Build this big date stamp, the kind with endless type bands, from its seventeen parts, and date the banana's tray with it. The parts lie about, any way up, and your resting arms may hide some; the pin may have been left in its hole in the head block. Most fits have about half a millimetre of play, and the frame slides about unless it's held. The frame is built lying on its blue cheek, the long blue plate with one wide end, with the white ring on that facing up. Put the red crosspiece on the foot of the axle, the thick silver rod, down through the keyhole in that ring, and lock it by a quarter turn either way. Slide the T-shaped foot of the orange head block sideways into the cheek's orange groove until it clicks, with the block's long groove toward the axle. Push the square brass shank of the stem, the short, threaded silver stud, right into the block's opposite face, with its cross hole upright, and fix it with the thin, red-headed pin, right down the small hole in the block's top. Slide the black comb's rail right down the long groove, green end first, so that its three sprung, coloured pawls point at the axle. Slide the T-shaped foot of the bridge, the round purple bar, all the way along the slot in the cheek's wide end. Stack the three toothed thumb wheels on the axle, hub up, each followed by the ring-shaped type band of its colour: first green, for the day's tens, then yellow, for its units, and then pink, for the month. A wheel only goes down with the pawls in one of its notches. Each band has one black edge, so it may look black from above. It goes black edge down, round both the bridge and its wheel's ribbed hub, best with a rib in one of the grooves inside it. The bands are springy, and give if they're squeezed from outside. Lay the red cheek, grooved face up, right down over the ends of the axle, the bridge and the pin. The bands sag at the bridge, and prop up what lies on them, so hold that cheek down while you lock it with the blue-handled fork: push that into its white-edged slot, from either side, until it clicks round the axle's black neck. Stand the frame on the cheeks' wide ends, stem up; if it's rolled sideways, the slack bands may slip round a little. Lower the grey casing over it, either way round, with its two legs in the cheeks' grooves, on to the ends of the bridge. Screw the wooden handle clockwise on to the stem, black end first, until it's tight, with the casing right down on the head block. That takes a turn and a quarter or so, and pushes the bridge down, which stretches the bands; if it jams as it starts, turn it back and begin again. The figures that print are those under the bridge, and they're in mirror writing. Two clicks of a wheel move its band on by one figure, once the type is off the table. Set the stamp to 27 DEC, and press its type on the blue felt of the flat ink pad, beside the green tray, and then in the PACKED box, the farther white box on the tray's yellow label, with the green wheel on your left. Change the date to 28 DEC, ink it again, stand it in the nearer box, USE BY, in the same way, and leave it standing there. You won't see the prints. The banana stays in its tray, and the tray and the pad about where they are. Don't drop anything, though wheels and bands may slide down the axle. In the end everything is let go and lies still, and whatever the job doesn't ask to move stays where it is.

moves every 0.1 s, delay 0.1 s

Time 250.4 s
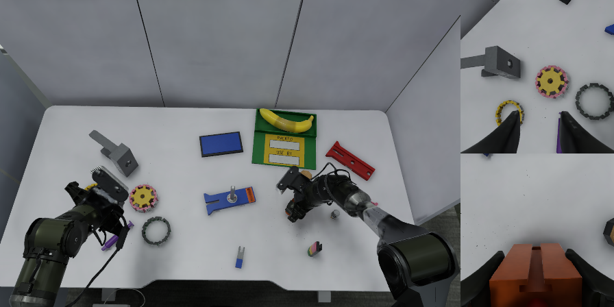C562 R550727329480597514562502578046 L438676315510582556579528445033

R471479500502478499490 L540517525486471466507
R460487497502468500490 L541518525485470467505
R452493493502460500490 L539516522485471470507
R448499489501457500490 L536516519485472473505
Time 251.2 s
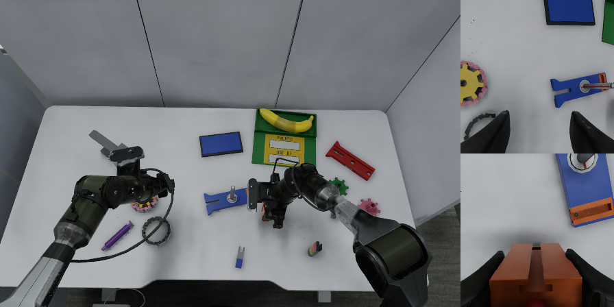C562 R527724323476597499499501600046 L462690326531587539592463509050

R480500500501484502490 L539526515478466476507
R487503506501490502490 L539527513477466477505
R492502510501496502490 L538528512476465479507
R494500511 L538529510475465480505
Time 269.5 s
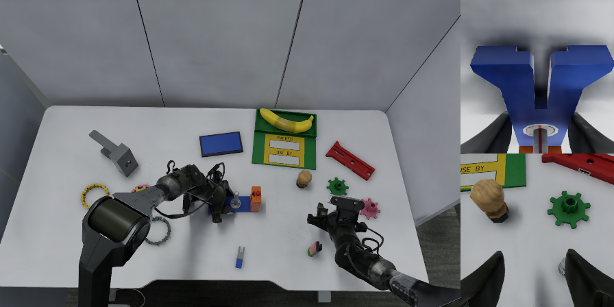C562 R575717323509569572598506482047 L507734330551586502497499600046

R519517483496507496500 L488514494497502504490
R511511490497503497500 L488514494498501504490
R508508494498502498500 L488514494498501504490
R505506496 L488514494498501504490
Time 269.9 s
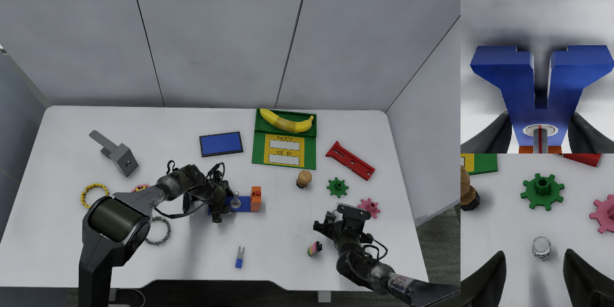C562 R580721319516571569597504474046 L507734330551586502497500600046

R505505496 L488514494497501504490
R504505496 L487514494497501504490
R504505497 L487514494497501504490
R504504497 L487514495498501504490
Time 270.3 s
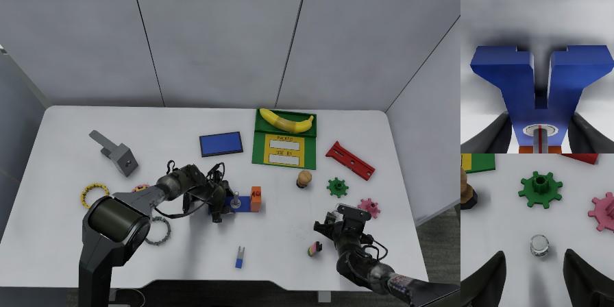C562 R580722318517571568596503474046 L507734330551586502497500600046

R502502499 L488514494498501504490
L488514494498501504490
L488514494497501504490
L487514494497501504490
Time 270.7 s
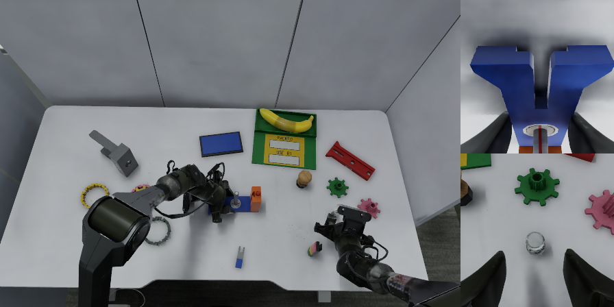C562 R581722318517571568596502474046 L507734330551586502497500600046

L487514494497501504490
R500502502 L488514495498501504490
R500503504 L488514494498501504490
R501507510501501500500 L488514494498501504490
R501509513 L488514495497501504490
R500508516502502500500 L487514494497501504490
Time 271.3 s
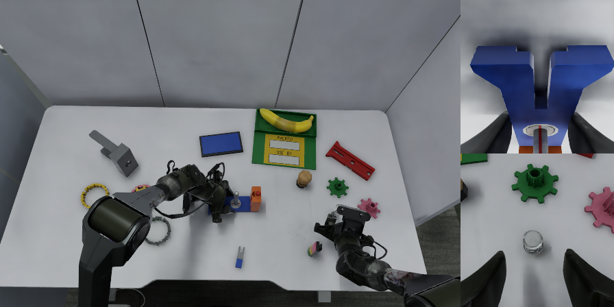C562 R582725318518572567596501473046 L507734330551586502497500600046

R499503512 L488514494497501504490
R499502511 L488514495498501504490
R500502510 L488514494498501504490
R500503510 L487514495498501504490
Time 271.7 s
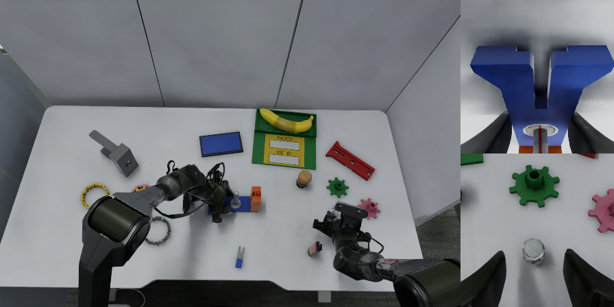C562 R582727321520572567596500472046 L507734330551586502497500600046

R500503511 L487514495497501504490
R500503510 L488514494497501504490
R500503510 L488514494498501504490
R499501508 L488514494498501504490
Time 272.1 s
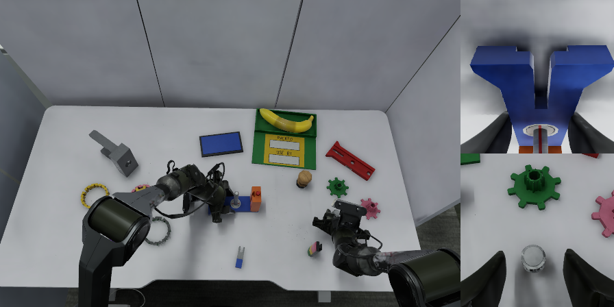C562 R583729323520572567596500472046 L507734330551586502497500600046

R499499507 L488514495498501504490
R499498505502500501460 L487514494497501504490
R499498504501501501460 L487514494497501504490
R499498504501500501470 L488514494497501504490
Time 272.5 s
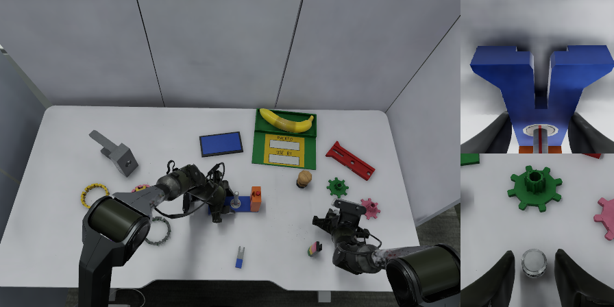C562 R583730324519571567596501472026 L507734330551586502497500600046

R499498503501500501482 L488514494498501504490
R499499502501501501481 L488514495498501504490
R499499502500500500481 L487514495498501504490
R499499502 L487514494497501504490
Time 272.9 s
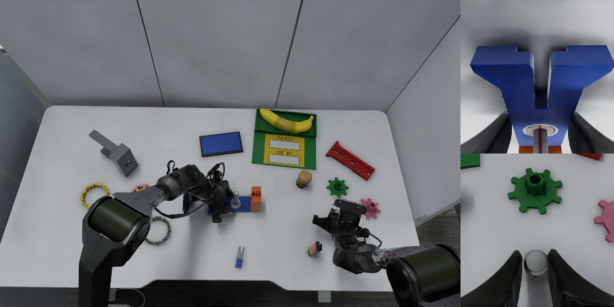C562 R583730325519571568596501471020 L507734330551586502497500600046

L488514494497501504490
L488514494497501504490
L488514494498501504490
L488514495498501504490
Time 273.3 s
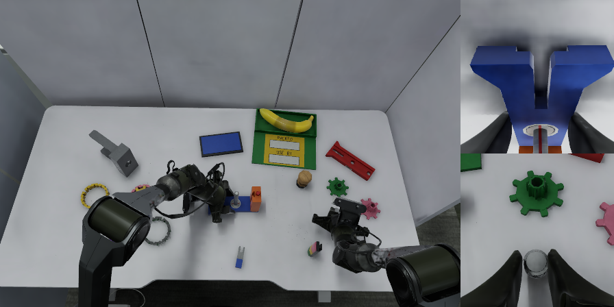C562 R583729325519571568596501472020 L507734330551586502497500600046

L487514495498501504490
L487514495497501504490
L488514494497501504490
R500497500 L488514494498501504490
R499494500 L488514494498501504490
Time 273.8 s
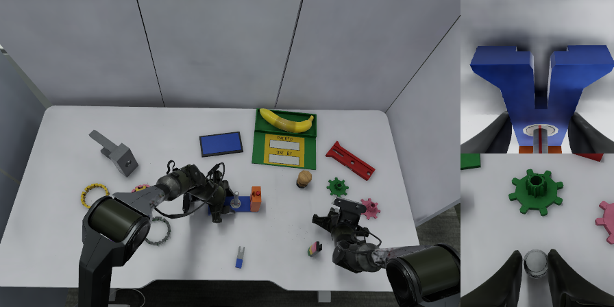C562 R583730325519571567596501472020 L507734330551586502497500600046

R499485500 L488514495498501504490
R499477501501501501490 L487514495497501504490
R493477504499503508490 L487514494497501504490
R487481507498505514490 L488514494497501504490
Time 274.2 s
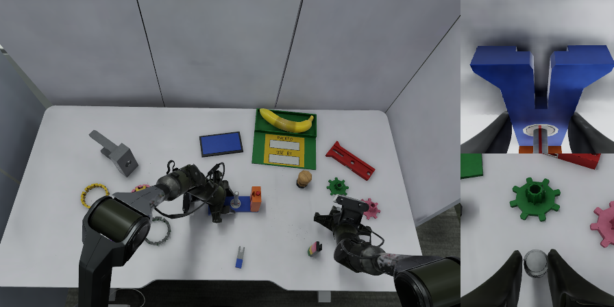C562 R583725325519571567595502470020 L507734330551586502497500600046

R477491511495509524490 L488514494498501504490
R470498514493513531490 L488514494498501504490
R464502515489516537490 L488514495498501504490
R462504515487517539490 L487514494497501504490
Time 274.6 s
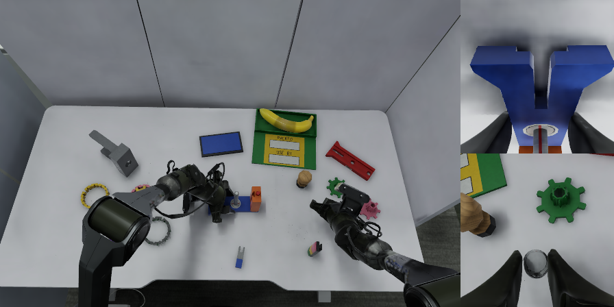C562 R575722330506577563589525461020 L507734330551586502497500600046

R461506511483517539490 L487514494497501504490
R461507508480518538490 L488514495497501504490
R462506504477518537490 L488514495498501504490
R463506501473518535490 L488514494498501504490
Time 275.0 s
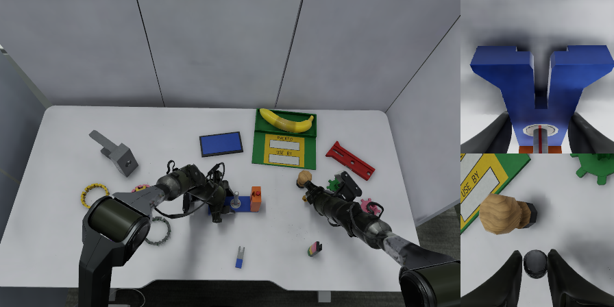C562 R560723335479584550557552436020 L507734330551586502497500600046

R466506497471515532490 L488514494498501504490
R467504495469515531490 L488514495497501504490
R470502491467515529490 L487514494497501504490
R471500489466514528490 L487514494497501504490
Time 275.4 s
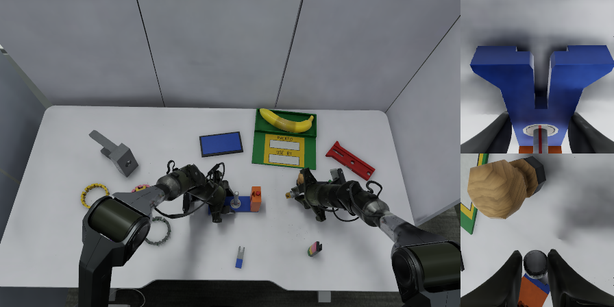C562 R551724335459585532529546416020 L507734330551586502497500600046

R474498488466513526490 L488514495498501504490
R477496488466512524490 L488514495498501504490
R482495490470510519490 L488514495498501504490
R486494491474508516490 L488514494497501504490
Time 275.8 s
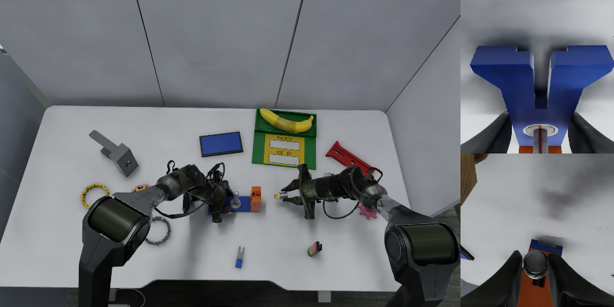C562 R542724333439578511507519402020 L507734330551586502497500600046

R488498492481506511490 L488514494497501504490
R488502493486504508490 L488514495498501504490
R488504494491502505490 L487514495498501504490
R488505495495501503490 L487514495498501504490
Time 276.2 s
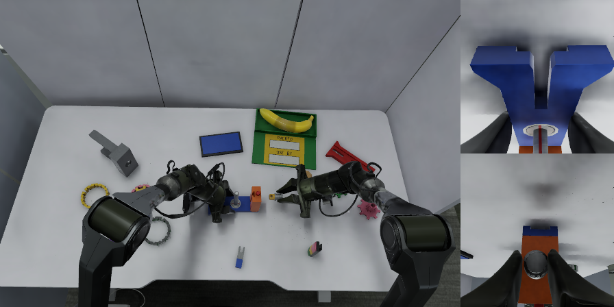C562 R538723331430572502499502400020 L507734330551586502497500600046

R490503496497500502490 L488514494497501504490
R491501496497500501490 L488514494497501504490
R494501497 L488514494498501504490
R496501498 L488514495498501504490
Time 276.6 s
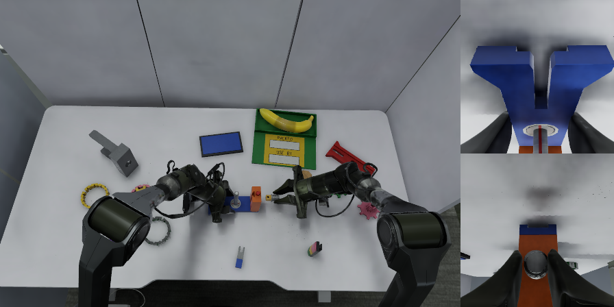C562 R536724331429571501499500400020 L507734330551586502497500600046

R498501498 L488514495498501504490
R498502498 L487514494497501504490
R498502498 L487514495497501504490
R499501498 L488514495497501504490
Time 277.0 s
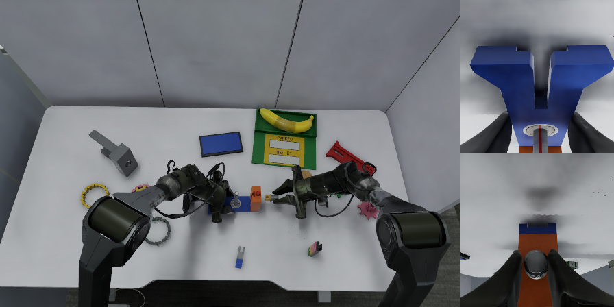C562 R536724331429571500498499400020 L507734330551586502497500600046

L488514494498501504490
L488514494498501504490
L488514495498501504490
R497501499 L487514494497501504490
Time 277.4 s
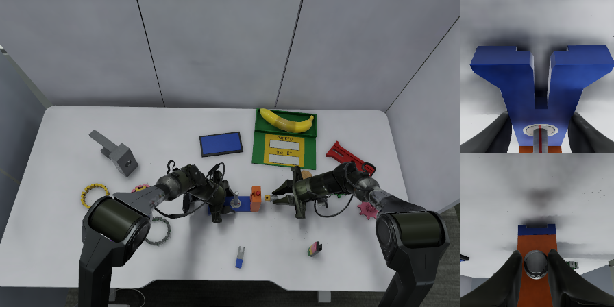C562 R535724331429571500498498400020 L507734330551586502497500600046

R494502498 L487514494497501504490
R493502499 L488514494497501504490
R494501500 L488514494498501504490
R496501501 L488514494498501504490
R496500501 L488514495498501504490
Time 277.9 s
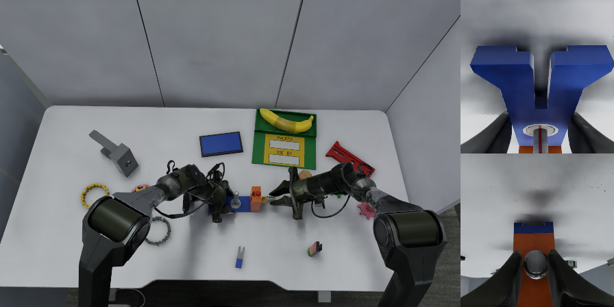C562 R533725330429570499499497400020 L507734330551586502497500600046

R496500502 L487514494497501504490
R496500502 L487514494497501504490
R496500502 L488514494497501504490
R495500502 L488514494498501504490
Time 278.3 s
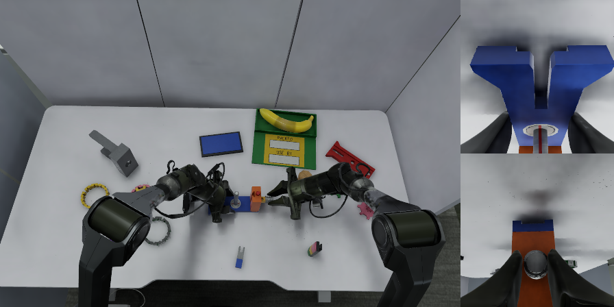C562 R532725330429570499499497400020 L507734330551586502497500600046

R495500502 L488514495498501504490
R494500501 L488514495498501504490
R495500500 L488514494497501504490
R497500500 L487514494497501504490
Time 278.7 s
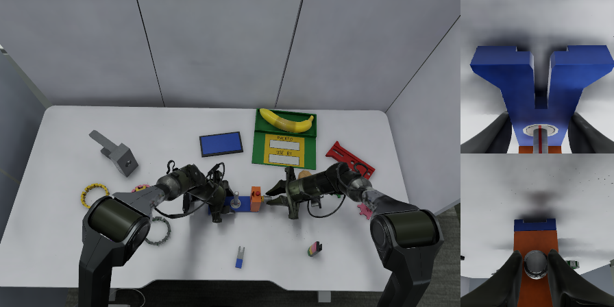C562 R531725330429571500498498400020 L507734330551586502497500600046

L487514495497501504490
L488514495498501504490
L488514494498501504490
L488514494498501504490
L488514495498501504490
L487514494497501504490
L490511495497501503490
L494509495498501503490
L498506497498501503490
L501503499499501503490
L503502500
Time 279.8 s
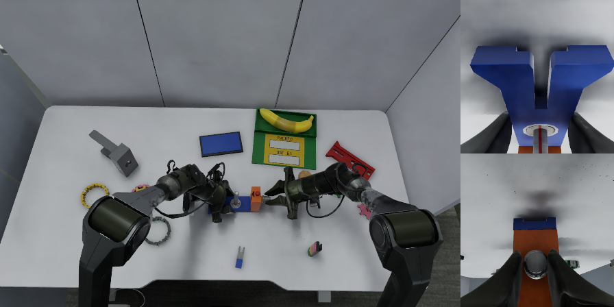C562 R530725330429571500498498400020 L507734330550586501498500600046

R500500499 L504500500
L504500499499500501527
L503501498499500501527
L503501498500500500523
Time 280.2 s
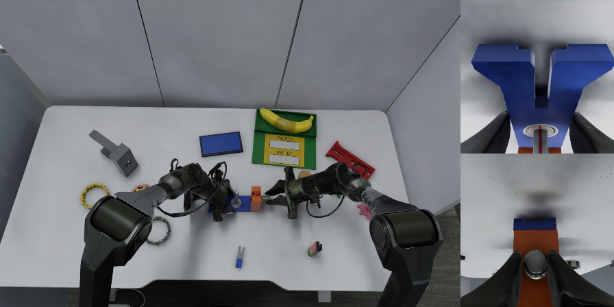C562 R530725331429571500498498400020 L509735329548588500499501600067

L500498502501499500505
L498497503
L497498503
L498498502
L498498502
L498498502
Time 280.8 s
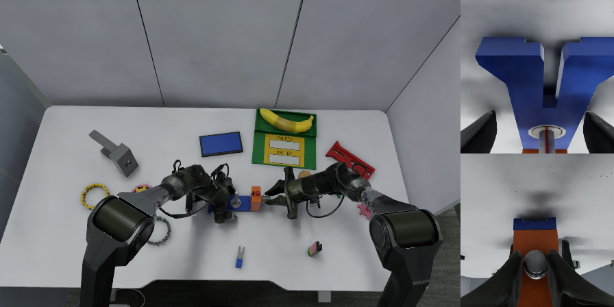C562 R530725330429571500498498400020 L509735329549587500499501600071

L496495501
L494492501
L491484500
L488477499
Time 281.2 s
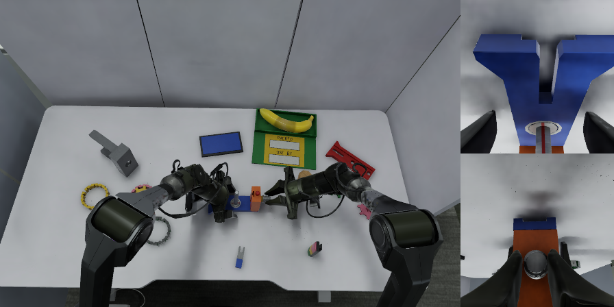C562 R530725330429571500498498400020 L509734330549587501497500600071

L485469491498501501491
L483465484497501501491
L487473484497502501495
L491476476497502500492
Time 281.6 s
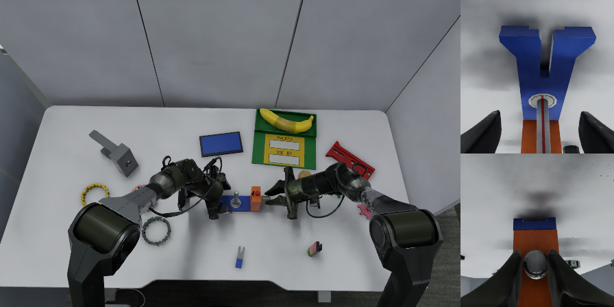C562 R530725330429571500498498400020 L504723329549587502497500600063

L493477469496502500492
L495480468496502500500
L507475475497502499490
L517471481498502497491
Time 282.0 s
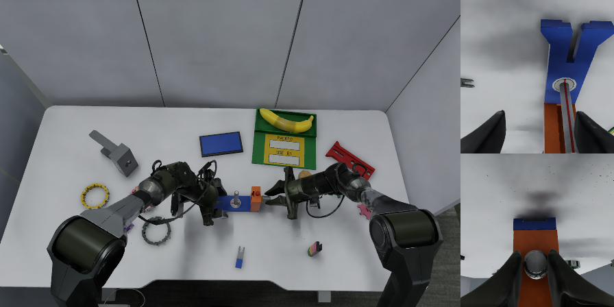C562 R530725330429571500498498400020 L502716322549587499497503600054

L518473486499502497495
L523478501500502497490
L526485513501501497490
L527490519501501497495
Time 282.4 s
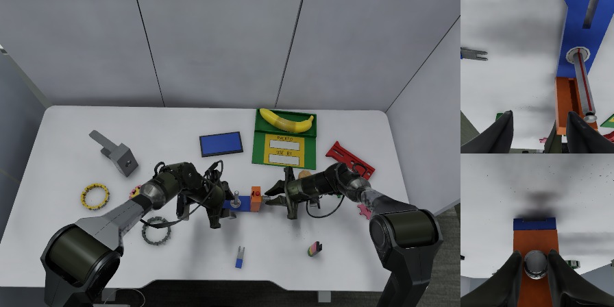C562 R530725330429571500498498400020 L508708320552585499497503600041

L523495516
L519498512500502499500
L515499509
L512501507
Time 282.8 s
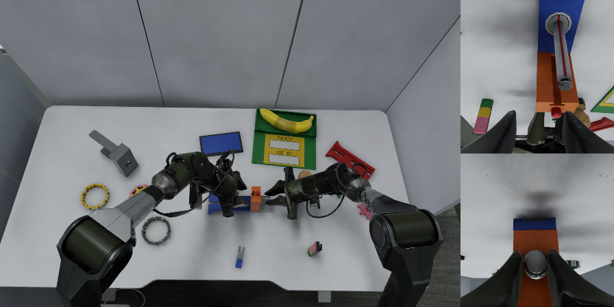C562 R530725330429571500498498400020 L516706326555584501497501600038

L510501506500502500500
L508501505
L507501502
L507501502
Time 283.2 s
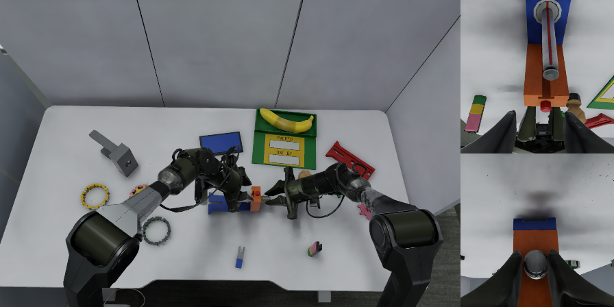C562 R530725330429571500498498400020 L519706329556583501497501600038

L507501502500502500500
L507501503
L505501502
L504501500
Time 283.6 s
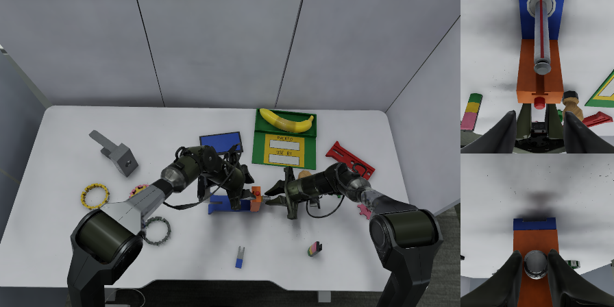C562 R530725330429571500498498400020 L520706330556583502497500600038

L503501498
L502501497
L502501497
L502501497
